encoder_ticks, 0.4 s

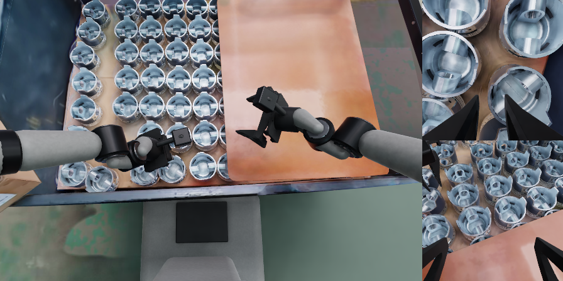R joints -78 58 -112 -96 58 -22 -23, 371 -126 216, 28 76 -58, 94 -35 0, 89. L joints -78 39 -114 -102 59 20 -7, 295 85 109, 4 -34 -94, -96 -26 6, 26. Camera 168 -23 810, 23 -2 -97, -2 -100 2
1155,2712,769,957,2712,1802,1787,89,1162,2490,751,882,2719,2279,1968,26

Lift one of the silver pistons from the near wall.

1155,2712,769,957,2712,1802,1787,89,1162,2492,752,881,2720,2284,1972,25
